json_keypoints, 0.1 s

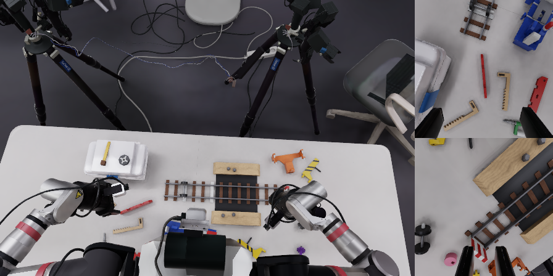R 255 -292 151, 7 14 -99, 64 75 16, 22. L 236 332 213, 11 -37 -92, -94 -33 2, 87. Camera 46 -34 1358, 37 2 -93, 5 -100 -1
{"right": {"points": [245.7, -309.7, 269.5, 241.0, -308.2, 147.7, 268.0, -276.6, 154.4]}, "left": {"points": [223.2, 376.0, 324.2, 186.0, 314.6, 214.2, 286.9, 349.7, 212.4]}}

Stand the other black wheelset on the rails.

{"right": {"points": [228.1, -364.1, 260.2, 217.4, -370.4, 138.9, 248.5, -341.0, 142.3]}, "left": {"points": [223.5, 376.3, 324.3, 186.3, 314.7, 214.4, 287.1, 349.8, 212.5]}}
